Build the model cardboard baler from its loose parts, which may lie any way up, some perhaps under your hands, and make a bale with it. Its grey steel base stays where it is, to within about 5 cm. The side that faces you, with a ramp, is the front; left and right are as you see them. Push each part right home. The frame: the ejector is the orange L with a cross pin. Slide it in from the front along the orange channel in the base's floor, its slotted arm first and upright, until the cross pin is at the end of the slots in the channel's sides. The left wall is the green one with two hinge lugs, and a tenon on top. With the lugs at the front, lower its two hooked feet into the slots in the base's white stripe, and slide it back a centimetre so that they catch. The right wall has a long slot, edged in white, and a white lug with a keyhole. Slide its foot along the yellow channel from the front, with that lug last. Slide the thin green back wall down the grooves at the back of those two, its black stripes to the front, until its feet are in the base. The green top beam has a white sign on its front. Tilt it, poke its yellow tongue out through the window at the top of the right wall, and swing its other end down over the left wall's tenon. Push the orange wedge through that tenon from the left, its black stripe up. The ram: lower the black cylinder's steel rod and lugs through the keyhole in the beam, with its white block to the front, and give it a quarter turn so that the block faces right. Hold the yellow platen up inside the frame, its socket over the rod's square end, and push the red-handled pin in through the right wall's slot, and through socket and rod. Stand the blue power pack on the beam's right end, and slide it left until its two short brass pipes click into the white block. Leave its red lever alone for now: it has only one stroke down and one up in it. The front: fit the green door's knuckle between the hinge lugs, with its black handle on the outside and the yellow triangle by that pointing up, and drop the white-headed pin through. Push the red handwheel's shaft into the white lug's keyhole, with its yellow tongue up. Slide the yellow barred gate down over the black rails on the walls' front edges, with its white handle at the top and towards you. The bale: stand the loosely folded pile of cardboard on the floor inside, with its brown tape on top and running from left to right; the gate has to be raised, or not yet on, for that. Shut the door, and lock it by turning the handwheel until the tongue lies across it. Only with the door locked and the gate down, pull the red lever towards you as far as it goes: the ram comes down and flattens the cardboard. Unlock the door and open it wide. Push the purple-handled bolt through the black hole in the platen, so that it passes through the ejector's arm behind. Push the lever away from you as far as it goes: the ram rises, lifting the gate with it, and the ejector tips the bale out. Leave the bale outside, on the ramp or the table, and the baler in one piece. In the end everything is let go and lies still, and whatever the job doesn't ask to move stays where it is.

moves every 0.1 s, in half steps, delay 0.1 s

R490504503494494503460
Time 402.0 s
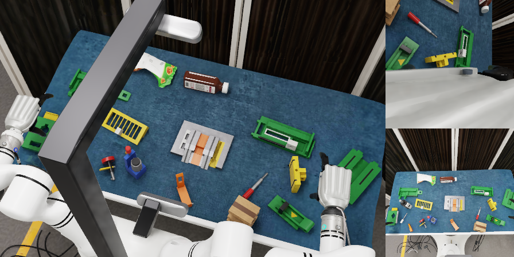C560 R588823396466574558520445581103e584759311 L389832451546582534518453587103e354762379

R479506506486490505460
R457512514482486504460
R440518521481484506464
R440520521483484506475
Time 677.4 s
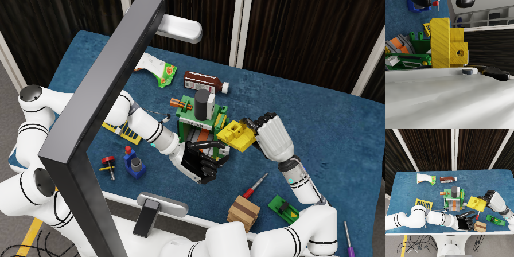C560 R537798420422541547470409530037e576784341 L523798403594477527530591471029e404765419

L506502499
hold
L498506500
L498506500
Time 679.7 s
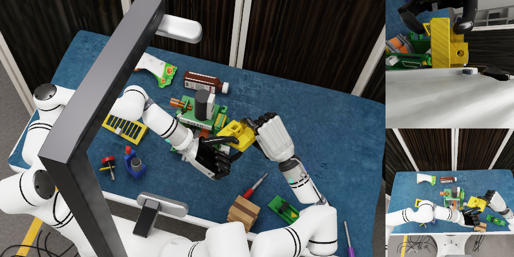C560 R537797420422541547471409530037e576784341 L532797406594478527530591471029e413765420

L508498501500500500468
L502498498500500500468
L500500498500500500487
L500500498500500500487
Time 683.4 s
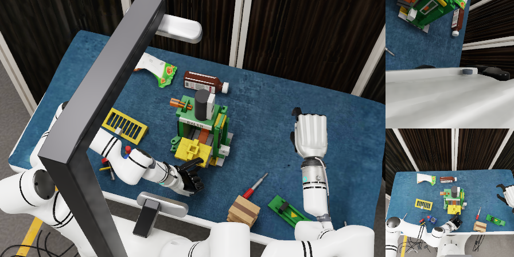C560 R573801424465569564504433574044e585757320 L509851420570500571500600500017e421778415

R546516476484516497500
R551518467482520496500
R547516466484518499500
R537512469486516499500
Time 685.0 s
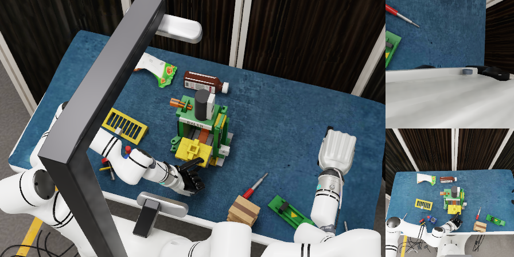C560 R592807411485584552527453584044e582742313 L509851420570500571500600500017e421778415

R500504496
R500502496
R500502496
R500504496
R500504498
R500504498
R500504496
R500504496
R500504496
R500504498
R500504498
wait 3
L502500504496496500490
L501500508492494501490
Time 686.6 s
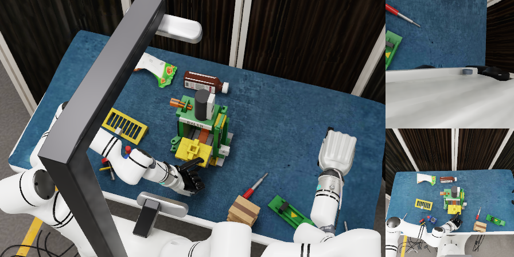C560 R592807410485584552527453584044e582742313 L509851421570500572500600499017e421778415

L503500508490492501490
L505498511490492501490
L505498509490494501490
L503498510490494501490
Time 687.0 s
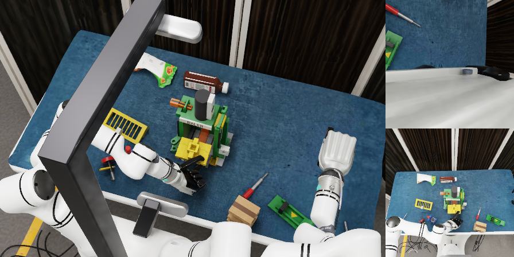C560 R592807410485584552527453584044e582742313 L509851422566506575499600493017e422777416

L503498510490492501490
L505498511490492501490
L505498509494496499490
L503498508
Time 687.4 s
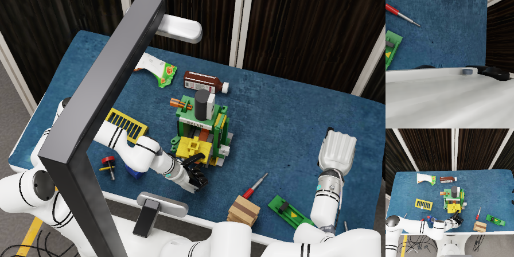C560 R592807410485584552527453584044e582742313 L510851424563512577498599486017e423775416

L501498506
L501498506
L503498506
L503500506
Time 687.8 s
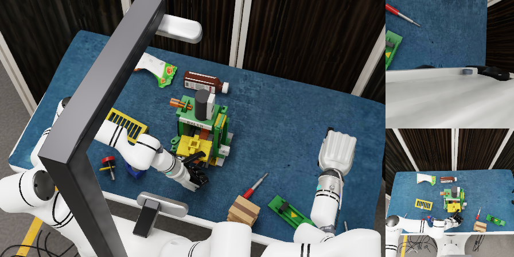C560 R592807410485584552527453584044e582742313 L510851425562512577498599486017e423775416

L503498506
L501498506
L500500500
hold
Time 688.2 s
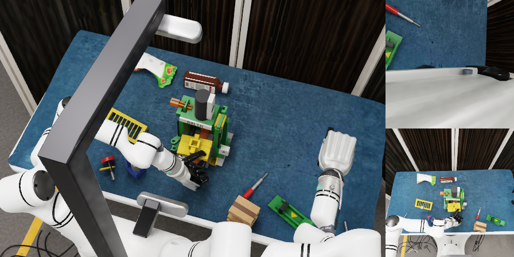C560 R592807410485584552527453584044e582742313 L511851426562512577499599485017e423775416

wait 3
L500500500
L502500500
L504500500
L504500498
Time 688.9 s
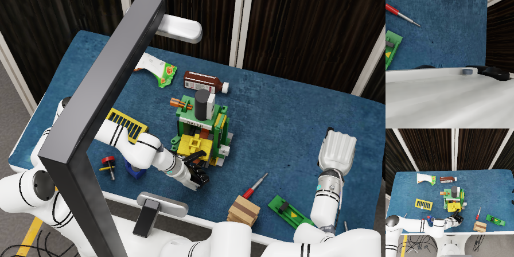C560 R592807410485584552527453584044e582742313 L511851426562512577499599486017e423775416

L506500499
L506500499
L506500499
L506498497
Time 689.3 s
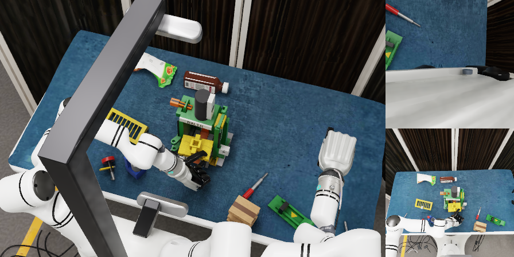C560 R592807410485584552527453584044e582742313 L512851426562512577499599486017e424775416

L506498497
L508498497
L506498497
L500500500
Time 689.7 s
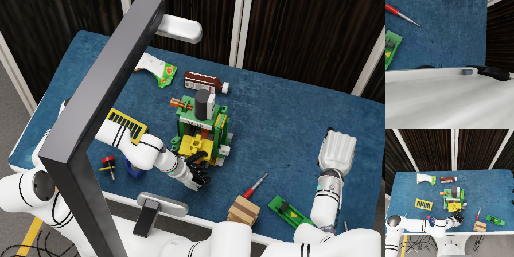C560 R592807410485584552527453584044e582742313 L512851426562512578498599486017e425775416

hold
hold
hold
hold
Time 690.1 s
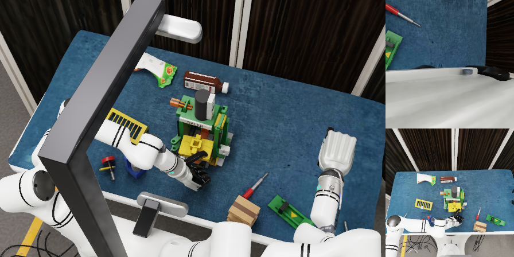C560 R592807410485584552527453584044e582742313 L512851426562512577499599486017e424775416

L500500500500504500490
L496500500500510502490
L496500500500512500490
L496500502500512500490
L498500502500506500490
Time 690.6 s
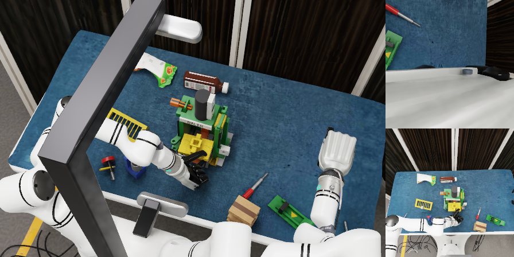C560 R592807410485584552527453584044e582742313 L511851426567512573497599487017e423774417

L500500504
L502500504
L501500506
L501500506
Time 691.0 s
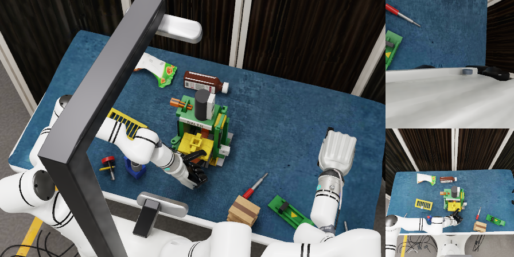C560 R592807410485584552527453584044e582742313 L511851426569512572497599487017e422773417

L502500504
hold
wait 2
L502498502
L502498504498502500490
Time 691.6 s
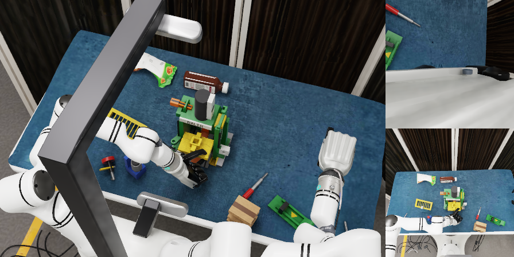C560 R592807410485584552527453584044e582742313 L511852427569512572497599487017e422773417

L501500508
L505498514
L505498512
L505498514
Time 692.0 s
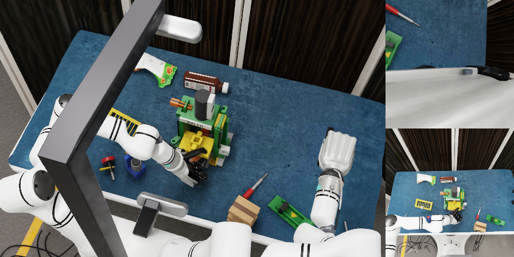C560 R592807410485584552527453584044e582742313 L512852429569513571496599486017e422773417

L505500514
L505498512
L503498512
L505498512
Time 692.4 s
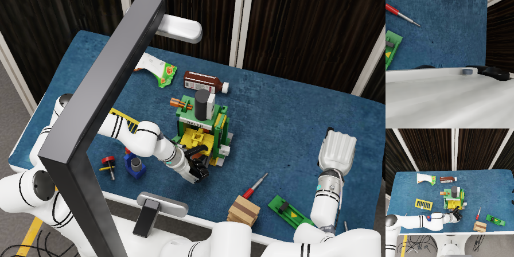C560 R592807410485584552527453584044e582742313 L512852431569513571496599486017e422772417

L505498514
L505498512
L505500512
L505500512
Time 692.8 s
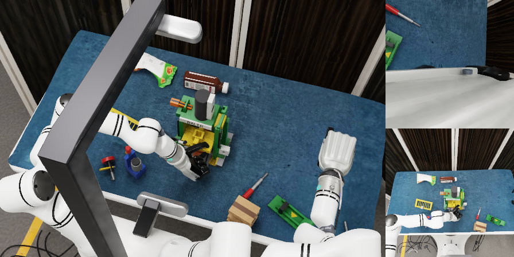C560 R592807410485584552527453584044e582742313 L513851433569512571496599486017e423772417

L505500512
L505500512
L503500510
L503500510
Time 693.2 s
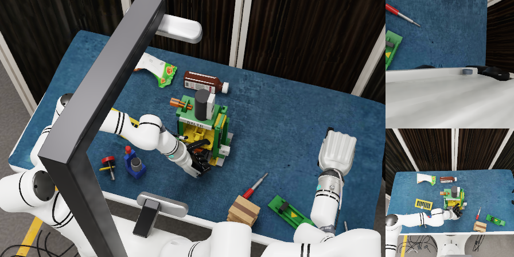C560 R592807410485584552527453584044e582742313 L514851436569512571496599486017e423772417

L505500512
L505500512
L505500511
L505502511
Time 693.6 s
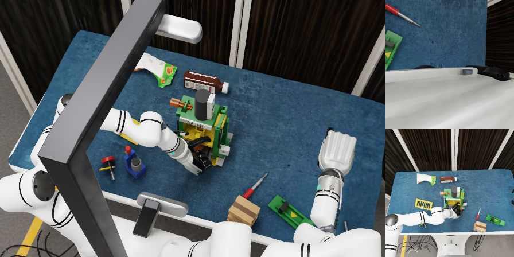C560 R592807410485584552527453584044e582742313 L515851438569512571496599486017e424772417

L503500510
L503500508
L503500506
L501500506
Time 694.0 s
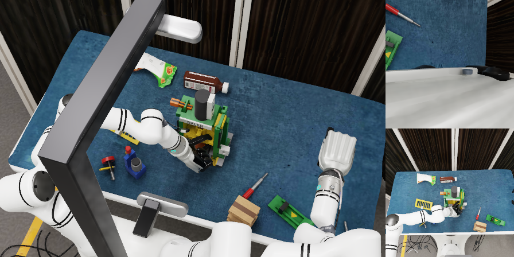C560 R592807410485584552527453584044e582742313 L515851440569512571497599486017e425772417

L501500506
L501502506
L503502506
L501500506
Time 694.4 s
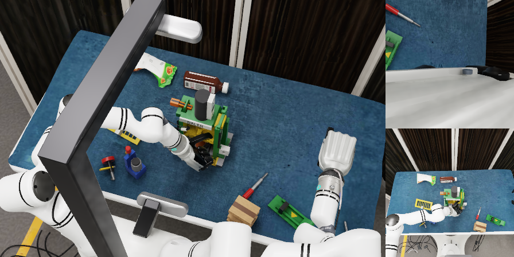C560 R592807410485584552527453584045e582742313 L516851441569512571497599486017e425772417

L501500506
L502500504
L500500500
hold
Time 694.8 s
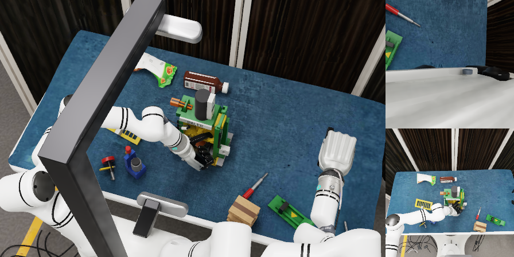C560 R592807410485584552527453584045e582742313 L516851442569513571497599486017e425772417

hold
hold
hold
L498500498
L494498495
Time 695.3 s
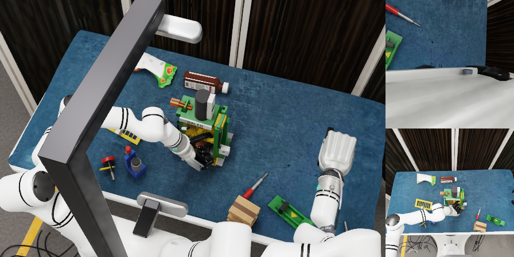C560 R592807410485584552527453584045e582742313 L516851442569512571497599486017e425772417

L496496498
L496494500
L498494502
L498492500
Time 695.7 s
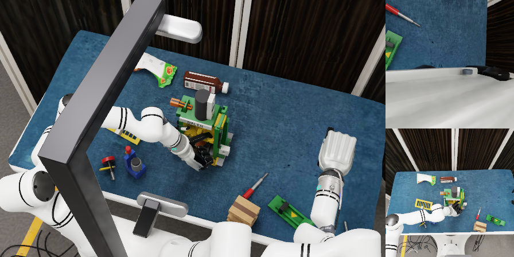C560 R592807410485584552527453584045e582742313 L516850441569512571497599486017e425772417

L498492500
L500490502
L500490502
L500490502
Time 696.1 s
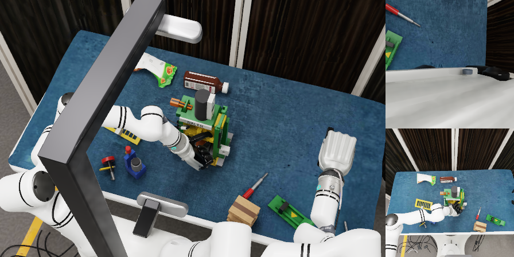C560 R592807410485584552527453584045e582742313 L516849441569512571497599486017e424771417

L498494500
hold
hold
hold
